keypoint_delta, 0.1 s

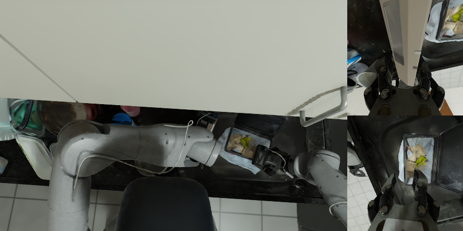R 319 1022 95, -52 83 19, 34 0 94, 46. L 90 989 157, 6 97 23, 91 4 -41, 60. Camera 1112, 0 97 25, 100 0 0

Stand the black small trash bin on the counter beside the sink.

R502500500502501504499502495 L506527509433505503500502457
